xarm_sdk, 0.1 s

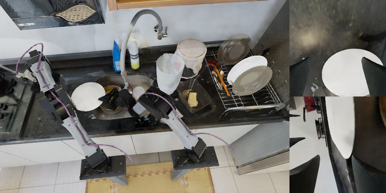R 367 248 210, 51 83 -22, -11 -19 -98, 54. L 405 501 309, 4 43 -90, 99 -15 -3, 86. Camera -164 17 1087, 52 -2 -85, -9 -100 -3
right.set_servo_cartesian([366.9, 248.4, 209.6, -102.8, -0.6, -31.5])
right.set_gripper_position(530)
left.set_servo_cartesian([404.8, 501.3, 309.1, -178.3, -25.2, 80.9])
left.set_gripper_position(840)

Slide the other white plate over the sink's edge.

right.set_servo_cartesian([375.4, 253.9, 179.0, -104.8, 0.1, -31.5])
right.set_gripper_position(533)
left.set_servo_cartesian([341.3, 528.7, 345.8, -178.5, -27.4, 87.5])
left.set_gripper_position(850)
